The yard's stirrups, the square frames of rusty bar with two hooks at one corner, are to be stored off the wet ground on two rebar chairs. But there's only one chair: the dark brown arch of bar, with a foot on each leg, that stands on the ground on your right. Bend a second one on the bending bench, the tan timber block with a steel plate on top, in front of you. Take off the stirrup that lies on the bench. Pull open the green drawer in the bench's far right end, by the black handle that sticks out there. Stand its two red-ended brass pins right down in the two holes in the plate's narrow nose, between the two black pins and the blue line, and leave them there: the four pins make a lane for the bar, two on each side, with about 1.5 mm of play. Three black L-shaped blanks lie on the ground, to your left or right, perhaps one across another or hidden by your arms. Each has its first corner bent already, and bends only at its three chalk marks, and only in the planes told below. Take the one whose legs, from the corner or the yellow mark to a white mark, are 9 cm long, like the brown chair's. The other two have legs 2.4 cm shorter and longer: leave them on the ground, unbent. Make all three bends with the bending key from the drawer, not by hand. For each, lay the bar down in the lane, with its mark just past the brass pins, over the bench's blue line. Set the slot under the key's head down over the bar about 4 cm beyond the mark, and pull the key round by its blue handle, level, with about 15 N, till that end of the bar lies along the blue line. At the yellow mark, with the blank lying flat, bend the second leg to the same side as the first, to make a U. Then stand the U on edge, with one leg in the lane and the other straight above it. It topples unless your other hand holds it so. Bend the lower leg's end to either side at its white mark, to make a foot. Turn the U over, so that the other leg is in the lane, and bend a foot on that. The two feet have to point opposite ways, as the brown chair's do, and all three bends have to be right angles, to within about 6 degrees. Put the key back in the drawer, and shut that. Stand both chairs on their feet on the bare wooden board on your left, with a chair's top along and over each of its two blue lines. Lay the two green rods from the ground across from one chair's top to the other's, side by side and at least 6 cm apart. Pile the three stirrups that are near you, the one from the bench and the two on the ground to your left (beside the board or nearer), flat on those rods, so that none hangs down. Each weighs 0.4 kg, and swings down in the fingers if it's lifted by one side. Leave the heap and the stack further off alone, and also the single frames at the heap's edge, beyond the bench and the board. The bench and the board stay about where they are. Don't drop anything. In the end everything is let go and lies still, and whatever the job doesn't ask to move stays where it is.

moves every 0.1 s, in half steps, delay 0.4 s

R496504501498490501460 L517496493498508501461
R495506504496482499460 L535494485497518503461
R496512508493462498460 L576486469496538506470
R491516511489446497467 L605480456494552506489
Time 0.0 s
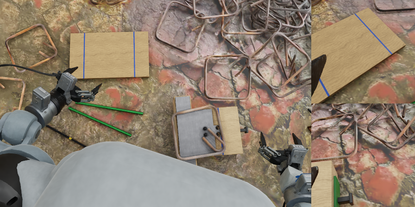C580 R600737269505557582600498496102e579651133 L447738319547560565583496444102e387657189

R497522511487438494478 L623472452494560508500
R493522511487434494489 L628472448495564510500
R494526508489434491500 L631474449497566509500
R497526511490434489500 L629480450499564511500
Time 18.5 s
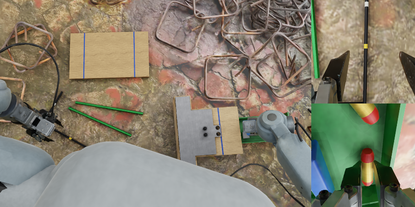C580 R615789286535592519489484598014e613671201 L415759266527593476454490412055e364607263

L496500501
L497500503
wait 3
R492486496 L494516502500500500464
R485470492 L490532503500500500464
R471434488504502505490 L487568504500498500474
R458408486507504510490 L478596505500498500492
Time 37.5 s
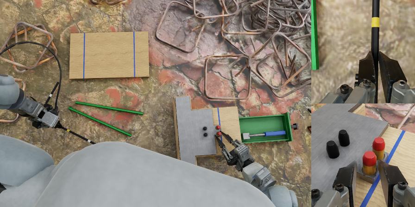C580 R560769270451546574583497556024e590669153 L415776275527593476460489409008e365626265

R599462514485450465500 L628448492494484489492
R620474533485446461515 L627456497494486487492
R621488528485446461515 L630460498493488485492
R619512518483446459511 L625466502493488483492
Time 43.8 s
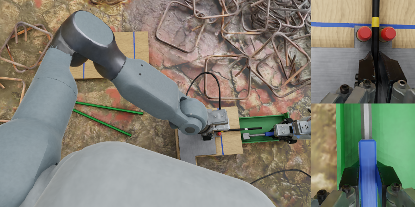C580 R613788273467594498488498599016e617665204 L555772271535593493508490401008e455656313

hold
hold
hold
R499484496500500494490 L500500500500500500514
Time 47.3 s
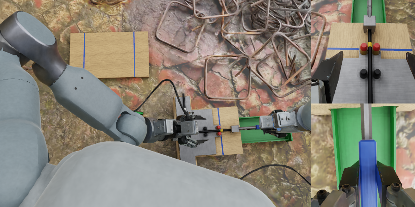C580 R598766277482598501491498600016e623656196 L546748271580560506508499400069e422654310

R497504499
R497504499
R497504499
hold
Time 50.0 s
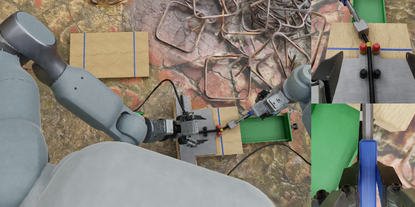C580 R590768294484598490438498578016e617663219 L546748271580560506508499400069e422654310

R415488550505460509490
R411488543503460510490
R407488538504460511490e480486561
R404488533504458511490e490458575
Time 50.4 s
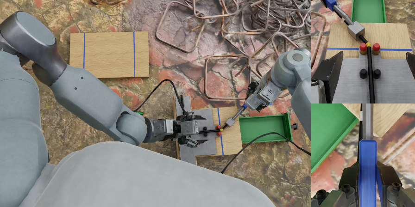C580 R584767301488598486419498559016e614663230 L546748271580560506508499400069e422654310

R402488527504458511490
R403490519501458510490
R407490511501458510490
R409492504501460510490
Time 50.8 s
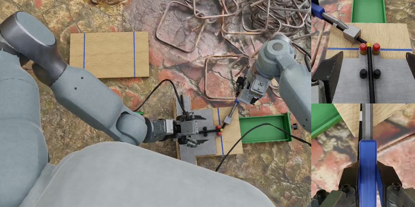C580 R575767306492598484406498535016e611657243 L546748271580560506508499400069e422654310

R407492498499460509490
R409492491499462509490e447438578
R412494486499464509490
R421494483499472509490
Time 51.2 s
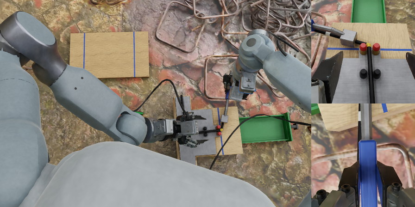C580 R566767308495598483401497512017e609645258 L546748271580560506508499400069e422654310

R427496482497476509490e462472538
R438496482497484509490e465468534
R444494482497490509490
R450494482497496509490
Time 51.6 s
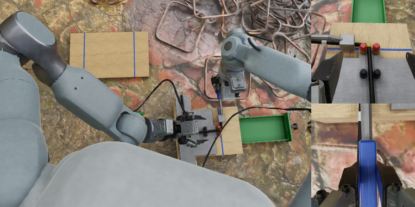C580 R557767308501598482401498485016e600634271 L546748271580560506508499400069e422654310

R453496484497498509490e489494510
R453496484495498510490e489494510
R453496484495498510490
R453496484497498509490
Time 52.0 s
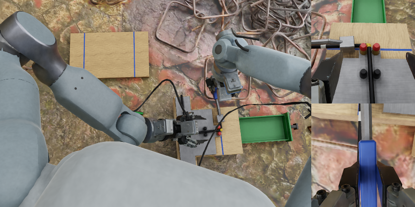C580 R555767308502598483402498479016e596631275 L546748271580560506508499400069e422654310

R453496484497498509490
R453496484497498509490
R453496484497500509490
R453496484497500509490
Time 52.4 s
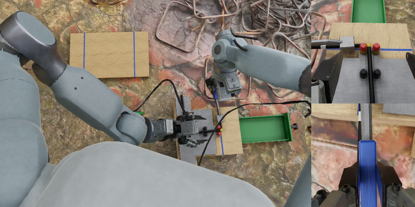C580 R555767308502598482402498478016e596630275 L546748271580560506508499400069e422654310

R464496486497502509490
R475496489496504508490
R489498491497506505490
R500498494497508503490e493476511
R509498495499508503490e489472512
R516498499499506498490
R516498503
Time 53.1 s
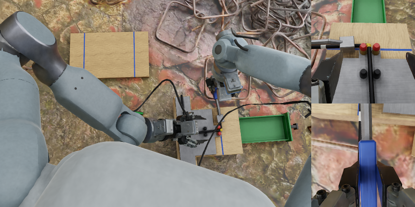C580 R555767308502598482402498480016e596629276 L546748271580560506508499400069e422654310

R513498508501504497490
R509480508
R506462506e500454506
R523450505502514499490e512440498
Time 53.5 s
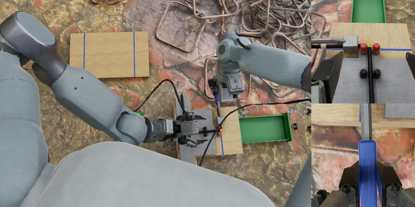C580 R557768307500598481401497484016e595626277 L546748271580560506508499400069e422654310

R539448504502526499490
R573458504502548499490
R587466503502562499490
R597472500500568500490
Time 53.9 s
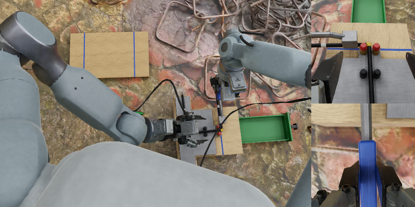C580 R558763307500598481401498488016e596622276 L546748271580560506508499400069e422654310

R590470498500568500490
R580468489497566505490
R569466480497564509490
R560466470496566514490
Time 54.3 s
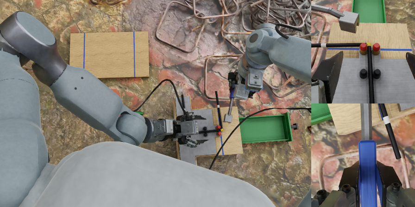C580 R573755307491598482404497529016e607614268 L546748271580560506508499400069e422654310

R550462465497564516490
R542462455496562520490
R535460451495562523490e557502383
R531462446493564525490e551508370
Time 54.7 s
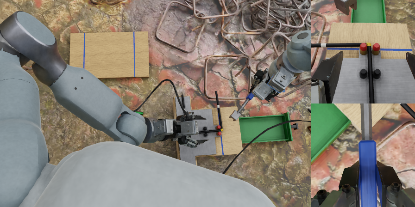C580 R587749303477596486429493570016e619611254 L546748271580560506508499400069e422654310

R523460446494564527490
R521460441494562527490
R521458443496560527490
R520460443496558527490
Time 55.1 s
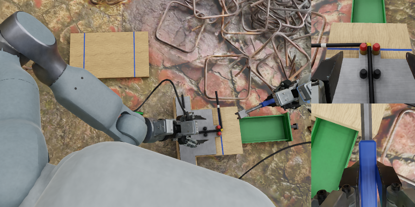C580 R595743294461592495463489592016e628610235 L546748271580560506508499400069e422654310

R518462446496556527490e498512364
R513468456497546522490e492512385
R510474465497538518490
R504480480499524511490
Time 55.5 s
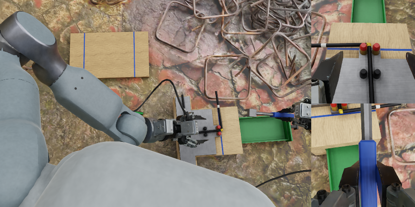C580 R601734281444581516515491599016e634611207 L546748271580560506508499400069e422654310

R504486486500516506490
R500490500501508504490
R499492504
R500494506
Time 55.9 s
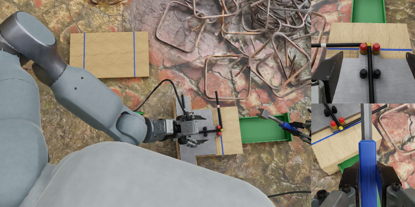C580 R604730273441575529540496592016e633612189 L546748271580560506508499400069e422654310

R500494506
R500494506
R500494506
R499496503
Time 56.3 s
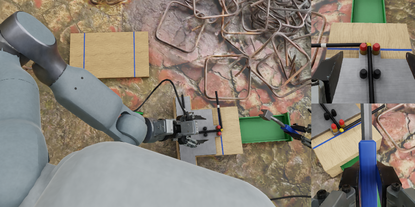C580 R604729271440574531544498590016e632613185 L546748271580560506508499400069e422654310

hold
hold
hold
hold
L489506499499500509460
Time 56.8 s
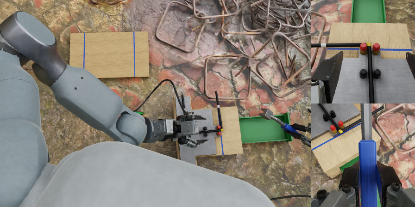C580 R604729272440574532545497590016e632613185 L546748271580560506508499400069e422654310

L480512498497500518460
L468518498496498533470
L456526495496496545489
L465516490496498541500
L472512492498500532500
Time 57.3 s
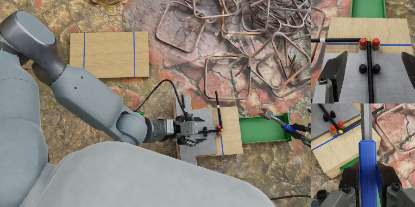C580 R604729272440574532545497589016e632613184 L543750270576565505508498400041e423653311

L482508497499500521500e513502502
L490504501498500513500e506504500
L497502499498498507500
hold
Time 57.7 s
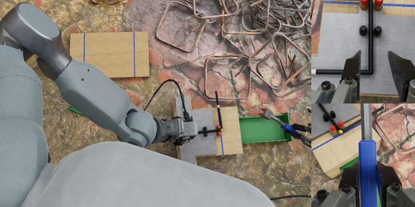C580 R604729272440574532545497589016e632613184 L534756269552585504511498401030e426651313

hold
hold
hold
L508516499500500500489
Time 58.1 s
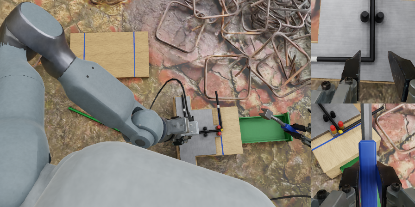C580 R604729272440574532545497589016e632613184 L533757270547588504512498401030e428651314

L517530501500500500489
L528552503500500500492
L536566507
L530558509
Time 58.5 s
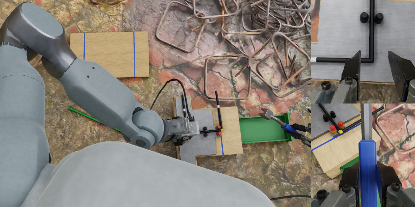C580 R604729272440574532545497589016e632613184 L533758269547588504512498401028e430652313

L523544512e518530484
L515526508e506522487
L508516504
L505506503
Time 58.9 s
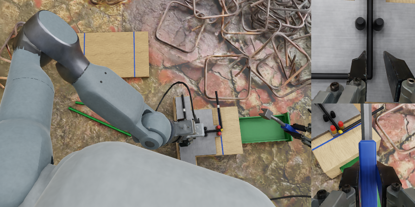C580 R604729272440574532545497589016e632613184 L539767269547588503511498401020e435657312

L504504501
L503502501502498499480
L500502500502498499480
L498502501500500500488
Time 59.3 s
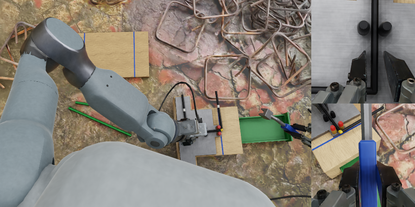C580 R604729272440574532545497589016e632613184 L541772270547588504512498401020e437661310

L500500500499500498492
L500500500500500500492
L500500500500500500492
hold
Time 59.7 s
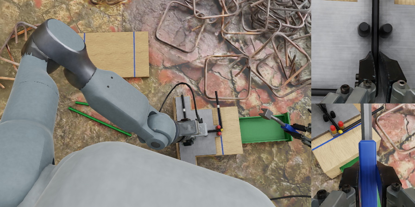C580 R604729272440574532545497589016e632613184 L542772270547588505512499401008e437661310

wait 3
L500482500
L500464500
L503436501500506500492
L503418503501512497492
L499438511501538497492
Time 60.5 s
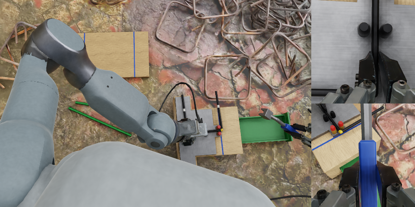C580 R604729272440574532545497589016e632613184 L541772270547588504512498401008e437659311

L494468514499562498492
L484490535504570499492
L482498543506574500492
L483500539504576501492
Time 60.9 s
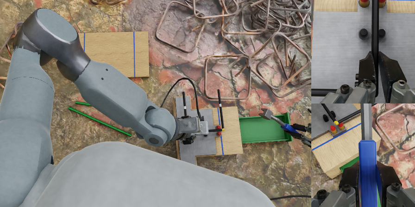C580 R604729272440574532545497589016e632613184 L541760268548588496498497400008e436650315

L486500542506574500492
L484502543506574500492e555460508
L485500538504576499492e552482500
L489500539502574499492
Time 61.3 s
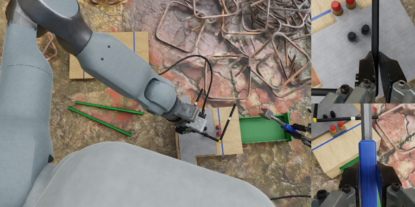C580 R604729272440574532545497589016e632613184 L537758270541587474453496412008e441635321

L494498540504574499492
L491504538504570499492e553518489
L491508537504568499492e540536487
L500526521501544497492
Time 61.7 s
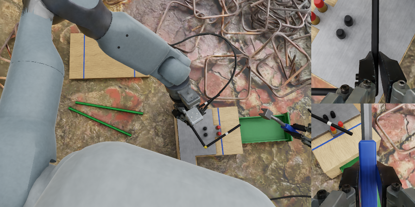C580 R604729272440574532545497589016e632613184 L531758275518587455410497457008e455628323

L507540510499526498492
L498554507500512500492e503566482
L501558504e488576481
L505540496
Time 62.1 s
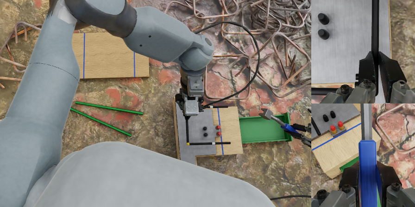C580 R604729272440574532545497589016e632613184 L527760280497588453400498503008e465632320

L508522498
L507510502
L506506500e481530493
L504502501e479528494
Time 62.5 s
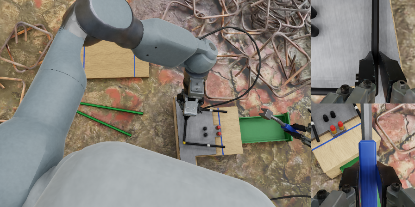C580 R604729272440574532545497589016e632613184 L526770281494588453400498508008e466641317

L506502498
L504500501
hold
hold
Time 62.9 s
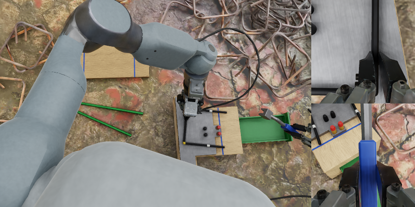C580 R604728272440574532545497589016e632613184 L527772281494588453400498508008e465646316

L503500501500500500514
L502500499500500500510
L502500499500500500509
hold
hold
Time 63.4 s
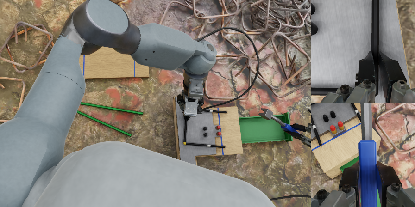C580 R604728272440574532545497589016e632613184 L527772281495588453400498508009e464647316

hold
hold
L501486508
L501470516
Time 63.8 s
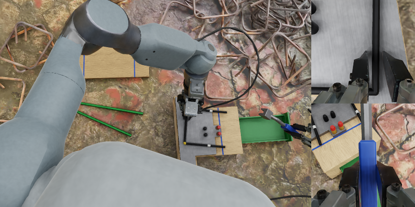C580 R604728272440574532545497589016e632613184 L527772281495588453400498508017e464646316

L502456518499486498508
L502450512499474496508e425488516
L495458491498460494506e396500510
L500466466497450490500
L494474449494446489500
L493476446494444489500
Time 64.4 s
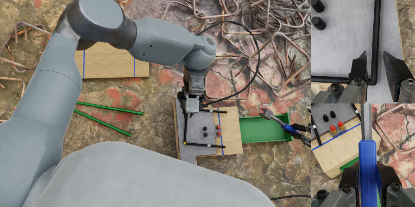C580 R604728272440574532545497589016e632613184 L527765284499588453400498498023e456644318

L490480444493442492500
L492482442493442492500
L494486443495442491500
L492488444494442489500e400544438
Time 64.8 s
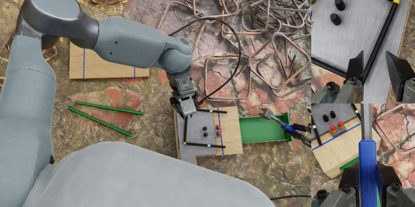C580 R604728272440574532545497589016e632613184 L528761279524587457409505458025e435645317

L492490442493440490500e407550427
L490494444493438492500
L493494446493444492500
L491496446493446492500
